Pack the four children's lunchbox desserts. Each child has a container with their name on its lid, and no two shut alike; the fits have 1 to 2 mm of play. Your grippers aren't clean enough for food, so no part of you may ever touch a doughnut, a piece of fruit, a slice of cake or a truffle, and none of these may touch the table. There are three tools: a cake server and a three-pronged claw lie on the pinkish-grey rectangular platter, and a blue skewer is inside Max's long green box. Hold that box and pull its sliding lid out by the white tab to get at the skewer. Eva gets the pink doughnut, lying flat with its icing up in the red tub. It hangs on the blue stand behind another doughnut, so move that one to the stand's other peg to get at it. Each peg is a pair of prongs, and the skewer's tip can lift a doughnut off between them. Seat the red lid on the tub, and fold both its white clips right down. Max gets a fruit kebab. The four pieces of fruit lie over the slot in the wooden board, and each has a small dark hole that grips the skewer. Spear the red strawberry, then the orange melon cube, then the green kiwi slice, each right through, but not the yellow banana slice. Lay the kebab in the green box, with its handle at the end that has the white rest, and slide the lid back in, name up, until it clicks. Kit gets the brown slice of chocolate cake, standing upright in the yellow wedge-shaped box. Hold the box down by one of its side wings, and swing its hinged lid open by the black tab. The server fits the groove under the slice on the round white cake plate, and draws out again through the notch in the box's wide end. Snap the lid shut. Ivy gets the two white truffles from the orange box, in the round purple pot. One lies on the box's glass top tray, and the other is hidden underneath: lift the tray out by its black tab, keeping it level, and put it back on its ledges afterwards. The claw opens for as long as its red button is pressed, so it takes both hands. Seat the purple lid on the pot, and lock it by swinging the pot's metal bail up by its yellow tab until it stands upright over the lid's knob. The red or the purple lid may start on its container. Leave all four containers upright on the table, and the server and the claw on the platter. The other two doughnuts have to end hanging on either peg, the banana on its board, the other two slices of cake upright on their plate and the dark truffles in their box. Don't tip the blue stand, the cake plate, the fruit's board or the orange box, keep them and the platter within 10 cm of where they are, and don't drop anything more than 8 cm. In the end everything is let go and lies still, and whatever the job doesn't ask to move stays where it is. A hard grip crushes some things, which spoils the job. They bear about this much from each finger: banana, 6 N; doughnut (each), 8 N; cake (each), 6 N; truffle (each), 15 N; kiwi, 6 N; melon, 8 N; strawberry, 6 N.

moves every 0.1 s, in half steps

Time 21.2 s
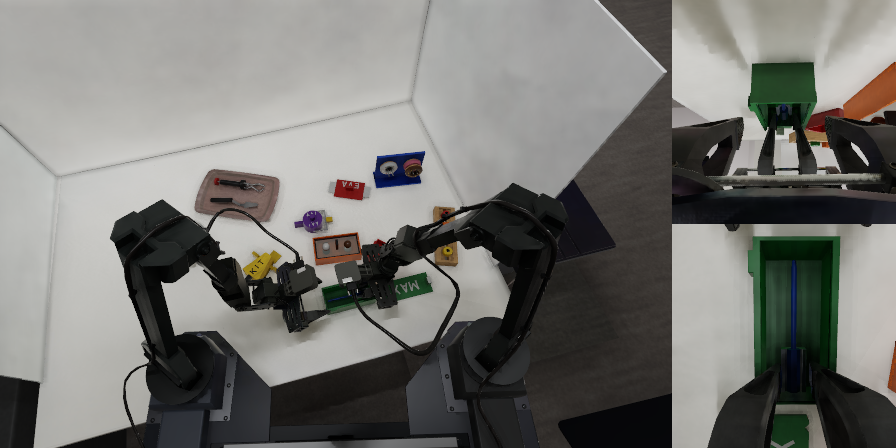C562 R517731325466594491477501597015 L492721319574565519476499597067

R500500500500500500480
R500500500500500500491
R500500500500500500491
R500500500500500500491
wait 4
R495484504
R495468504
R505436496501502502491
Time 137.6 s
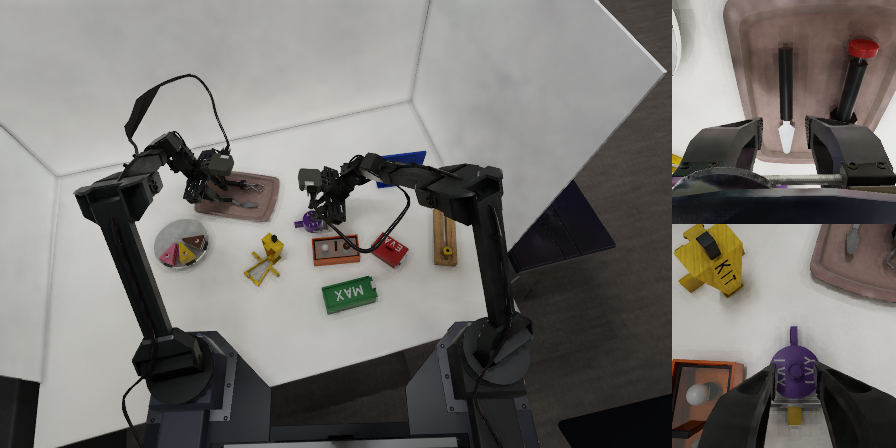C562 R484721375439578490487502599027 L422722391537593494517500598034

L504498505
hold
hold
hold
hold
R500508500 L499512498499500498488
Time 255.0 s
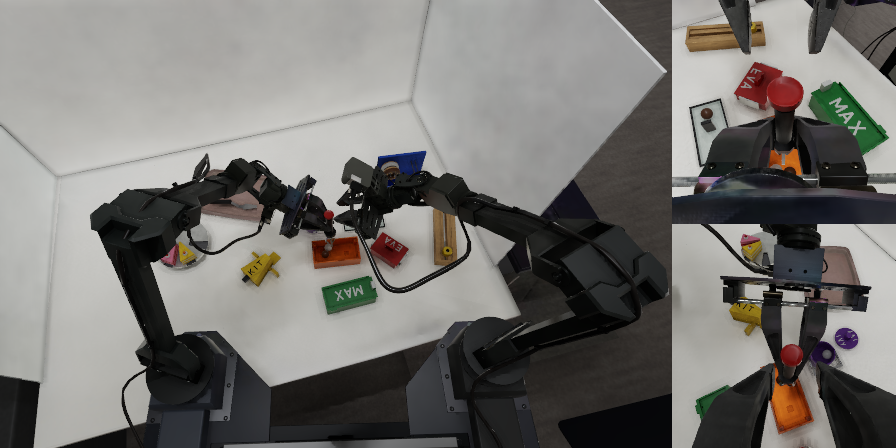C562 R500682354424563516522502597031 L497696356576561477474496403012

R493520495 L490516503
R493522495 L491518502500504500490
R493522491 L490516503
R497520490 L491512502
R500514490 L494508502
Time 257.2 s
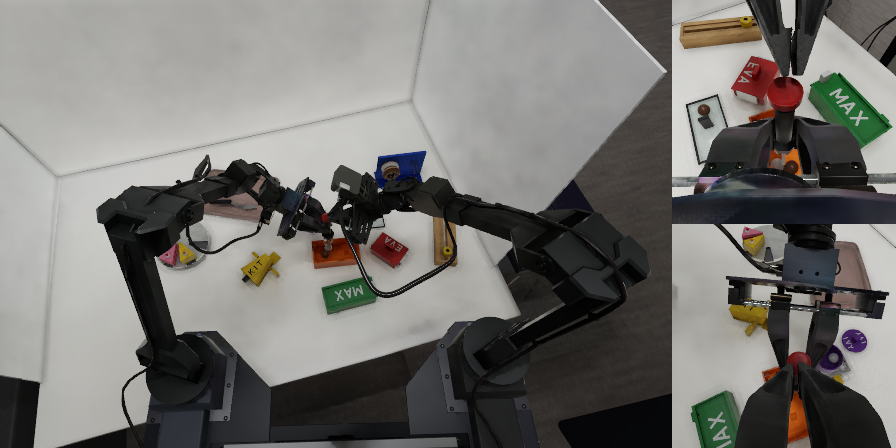C562 R496687353425565515521502598000 L496699357575561476471498404012

R487504510 L500506500
R491516507 L500508500
R493512508 L500506497
R497514502 L500508497
R500516503 L502508496
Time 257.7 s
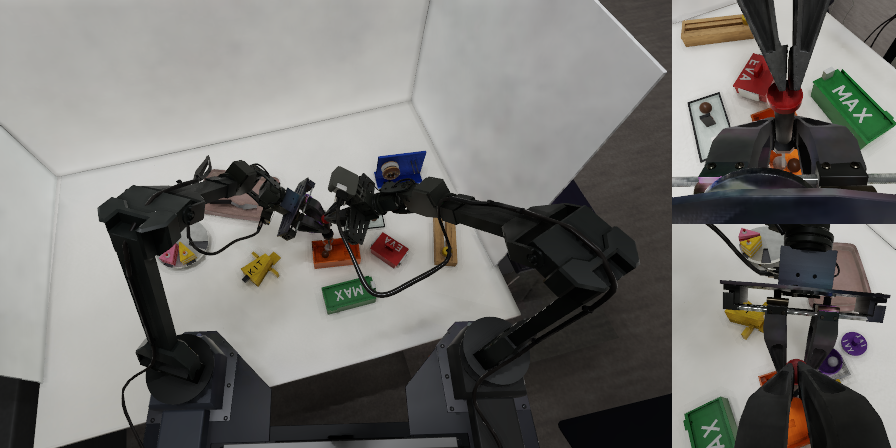C562 R494689354424564515521502598000 L496701357575562477472498404012

R502520499 L502508496
R502518499 L502506496
R502518499 L502510496
R502518499 L502514496
R502518499 L502514496
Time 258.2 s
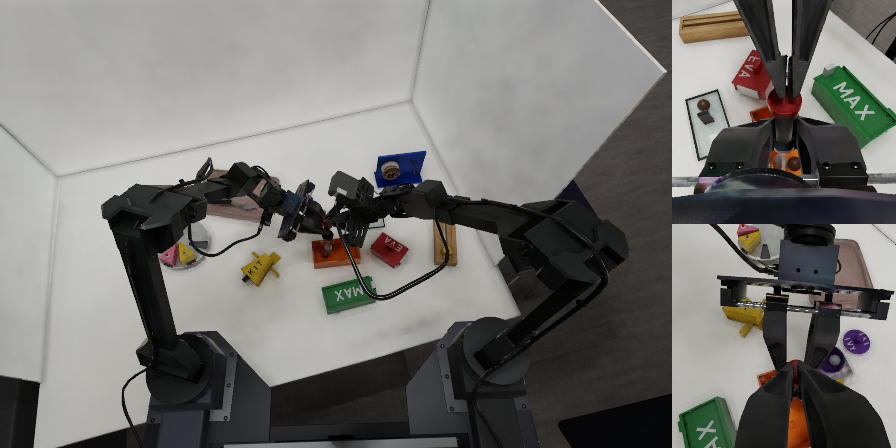C562 R494693354424563516522502598000 L496703357575562477472498404012

R503512500 L502508496
R502506499 L502504496
hold
hold
hold
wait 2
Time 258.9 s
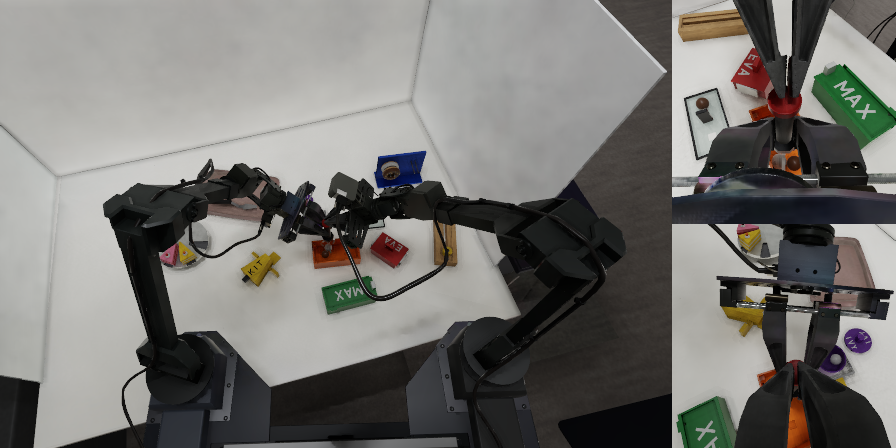C562 R494694354424563516522502598000 L496704357575562477472498404012

hold
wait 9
R500508500 L500506503
R500514503 L502514503
R501518502 L501518504
R502514503 L502510506
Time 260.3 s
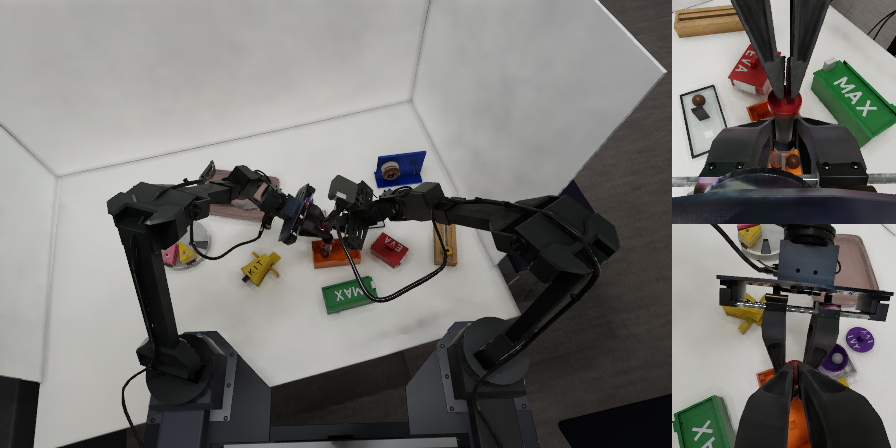C562 R494696354424564515521502598000 L496706356575562476472498404012

R501512504 L504510505
R501514504 L502512506
R501512502 L501510507
R501508504 L501506507
R499502506 L500504510
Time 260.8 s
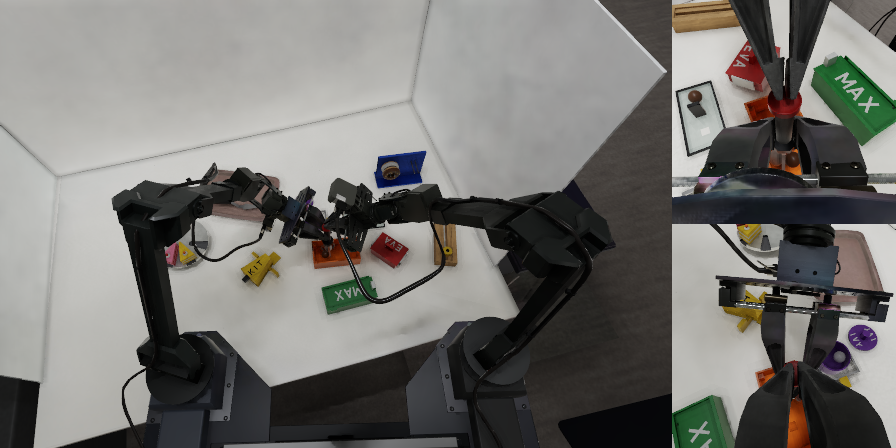C562 R494699354424564515521502598000 L496709356575562476471497404012

R501502504 L502502509
R501500504 L502500509
R501498504 L500498510
R502496506 L500496510
R502496506 L500498510
R501498504 L500498510
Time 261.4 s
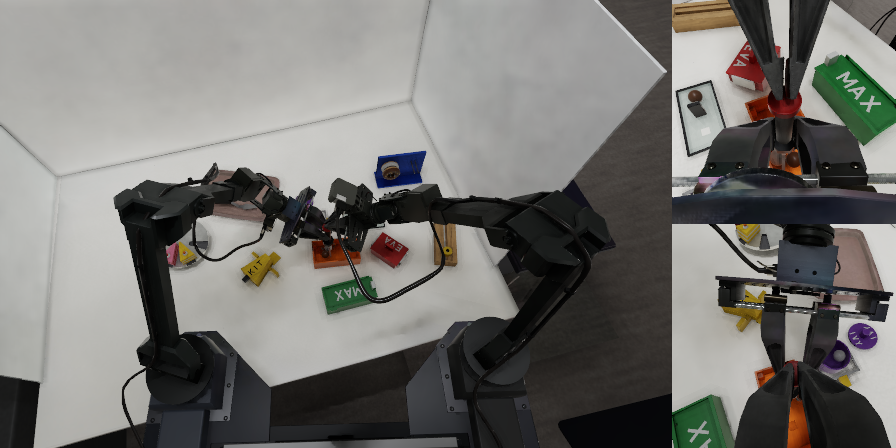C562 R494699354424564515521502598000 L496709357575562476471498404012

R500496503 L499498506
L498498504
L500496503
L500498503
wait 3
R497498502 L497500502
R497496505 L497498505
R495494504 L495500504
R495492504 L495500504
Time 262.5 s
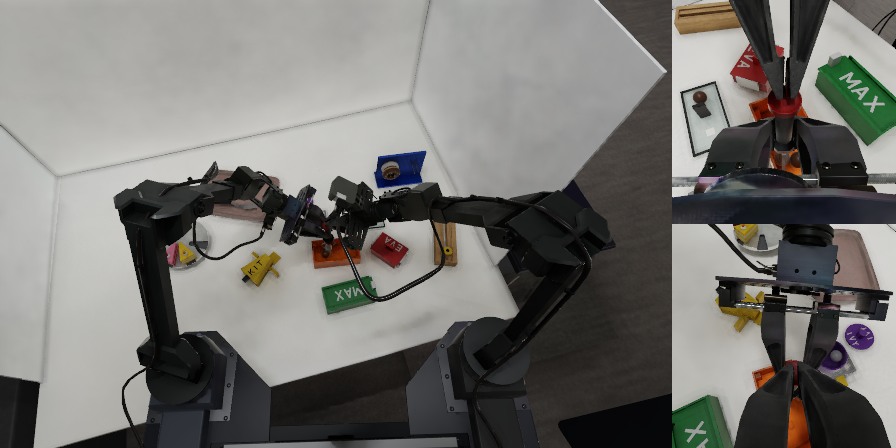C562 R494699355425564515522502598000 L496708358575561477471499404012

R496488501 L497502502
R497484502 L497502502
R497486502 L496502501
R496480501 L494504499
R494478502 L496504498
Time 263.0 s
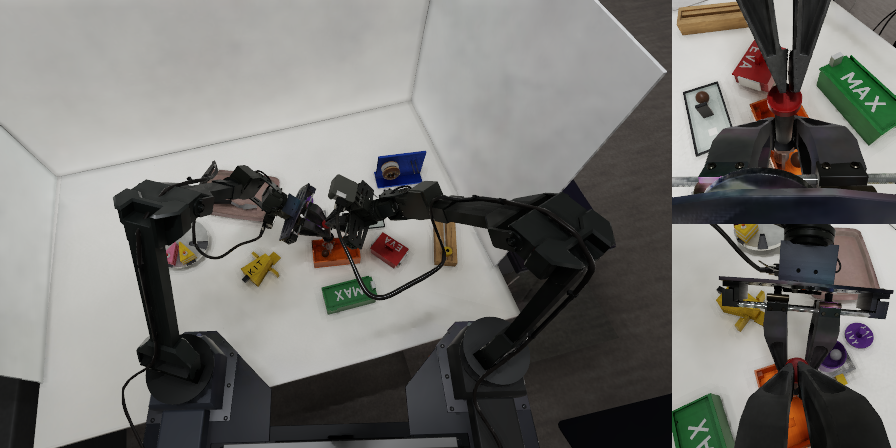C562 R495697355425565515522502598000 L496708358576561477472499404012

R495474504 L499504498
R495476504 L498502497
R494478502
R493484501 L500504497
R492486503 L502502496
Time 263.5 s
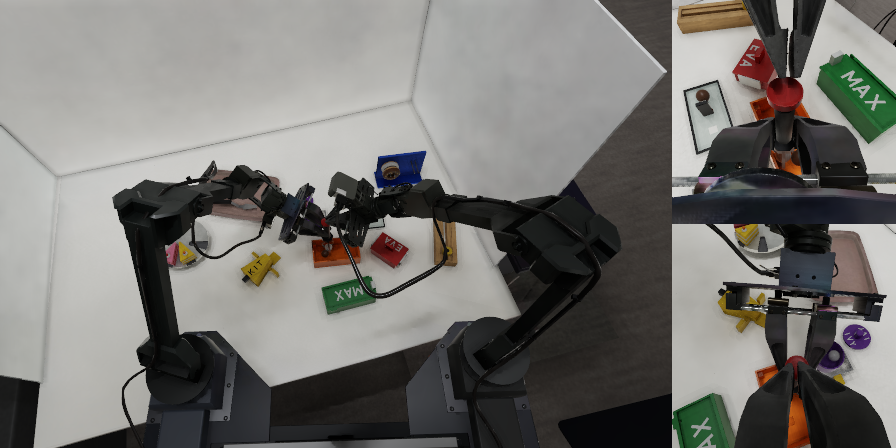C562 R495695355425565515522502598000 L495708358575561477472499404012

R494488502
R494488502
R494488502 L500502497
R494490502 L502502496
R496494501 L500504497
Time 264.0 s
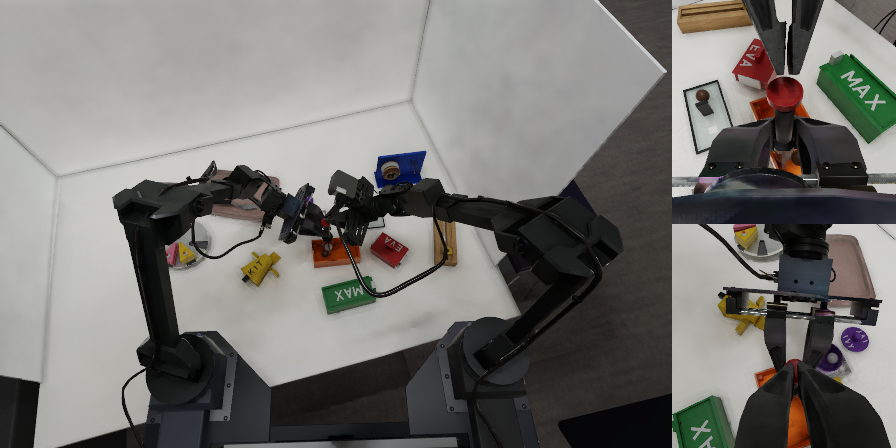C562 R494694356425564516522502598000 L495708358575561477472499404012

R497498500 L502502496
L502502496
hold
hold
hold
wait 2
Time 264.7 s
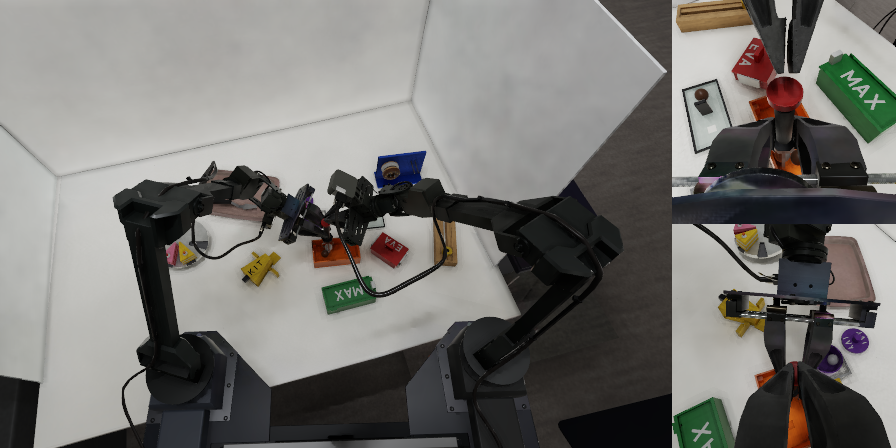C562 R494694356425564516522502598000 L495709358575562477472498404012

hold
hold
hold
hold
R499490498 L499488498500500497490
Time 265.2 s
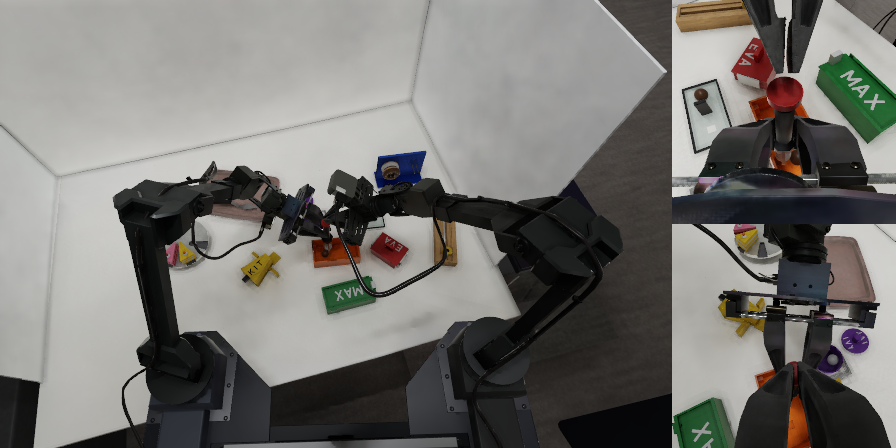C562 R494694355425564516522502598000 L495709358575561477472498404012

R498480497 L498474497499498496490
R498454497 L498450497
R498438497 L500430500
R491442515 L489432519503490498490
R484456528 L482446535504482499490
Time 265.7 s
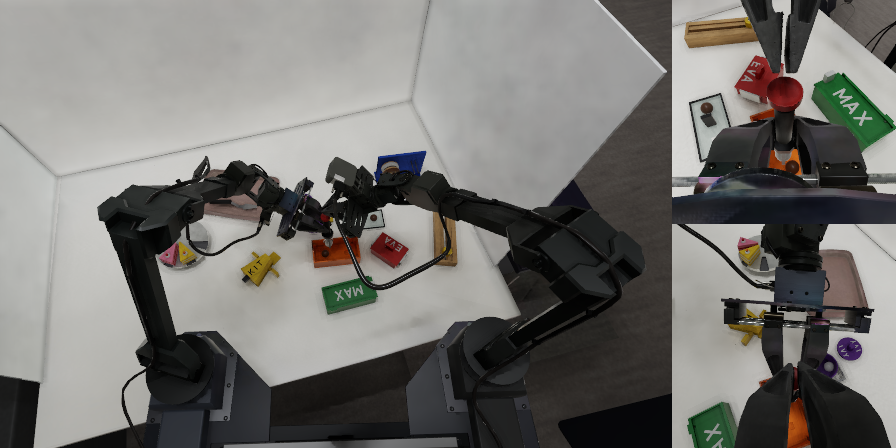C562 R493683356424564516522502597000 L495699358577560478474497403012

R474476551 L468464559503474500490
R465490566 L460476575503468500490
R474502557 L465482569504472499490
R480508552 L470488565506474498490
R483508552 L473492560504474499490
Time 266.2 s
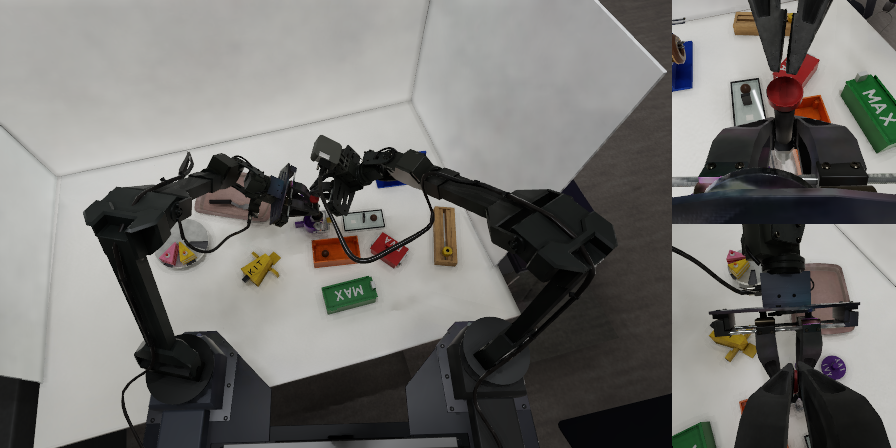C562 R486681366424564515520502598000 L489697369580560493493497400012

R485510548 L477496554503476500490
R490508539 L479498545502482499490
R496514531 L485502535502482499490
R501520524 L487506528502482499490
R503522520 L490506523503484500490
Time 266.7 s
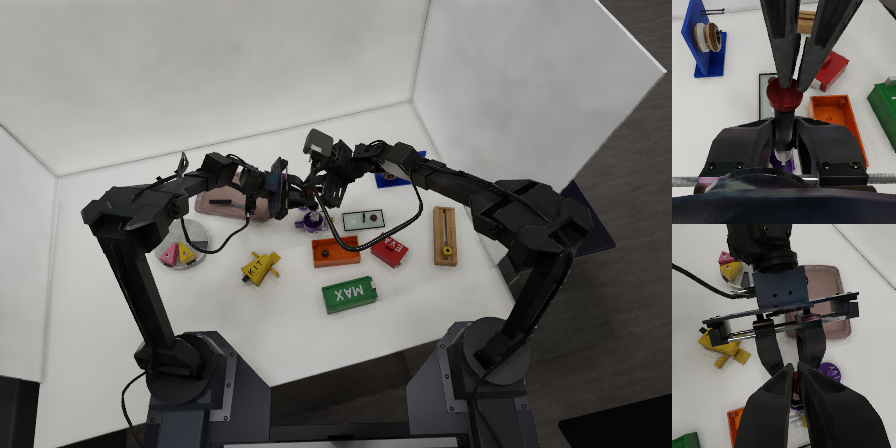C562 R483683371424564514520502598000 L486697375580560504506498400012

R505520519 L490508516500486500490
R506518518 L490512513500490500490
R507516515 L492514509
R508518514 L492516506
R510516513 L492510506
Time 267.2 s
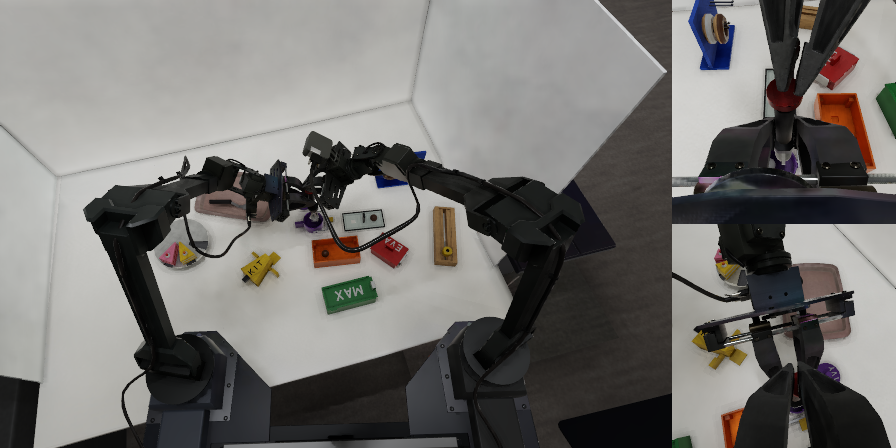C562 R482686372424564514520502598000 L486700376580560507510498401012

R512512511 L492504506
R510508510 L492502506
R510510510 L492502506
R510508510 L492502506
R509506508 L492500506
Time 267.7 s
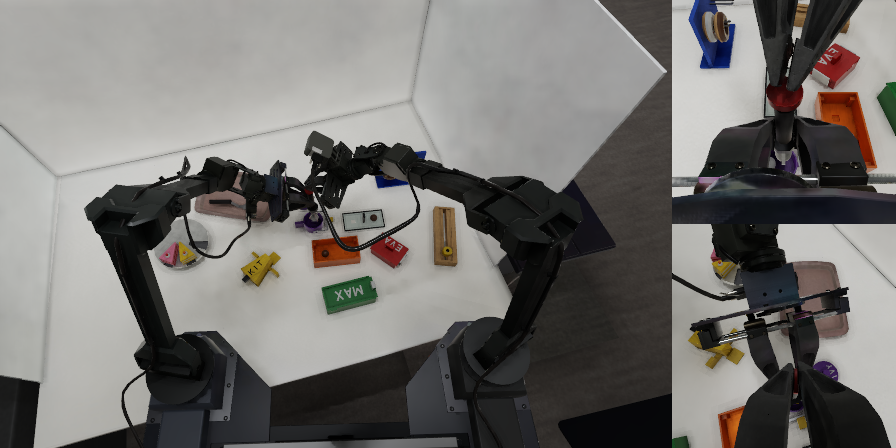C562 R483687373424564515521502598000 L485701376580560507511498401012

R504504502 L493498508
R503504500 L495500504
hold
R500504497
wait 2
R499512498 L500508500
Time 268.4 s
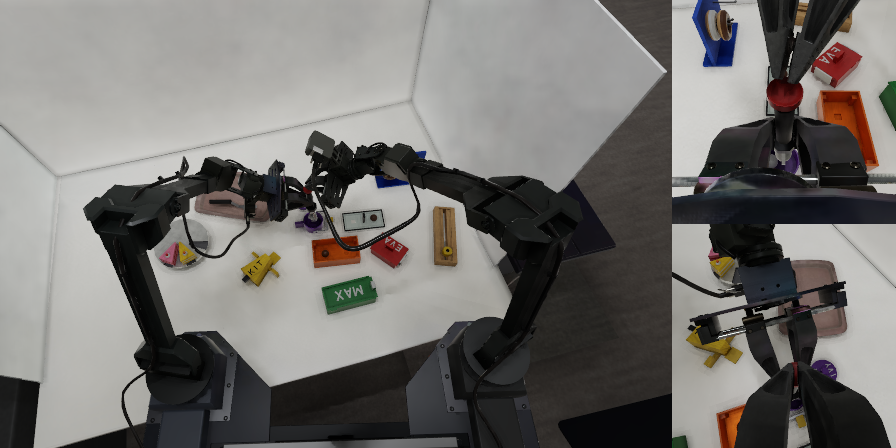C562 R483687374425564515521502598000 L485701377580560508511498401012

R499524498 L500516500
R500526497 L498516501498498501490
R499522498 L499514498
R500516500 L499512498
R499516498 L499510498
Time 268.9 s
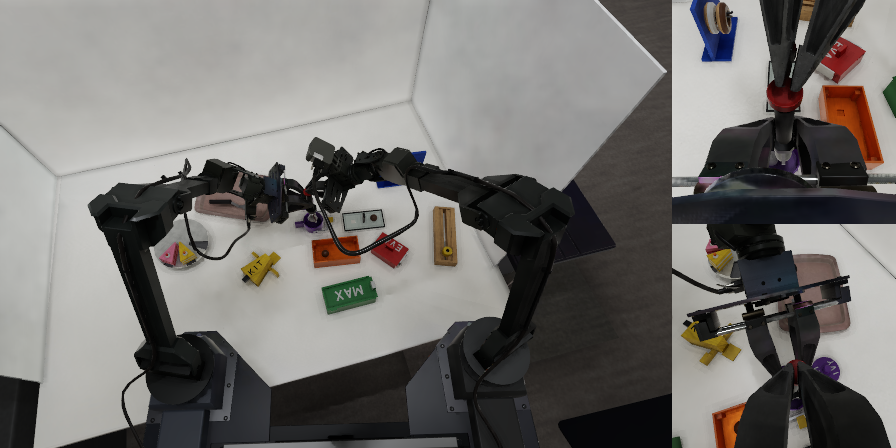C562 R483692374425564515521502598000 L484704377579560508512498401012

R500516500 L500506497
R500518500
R502518499
R502514499 L502500496
R502508499
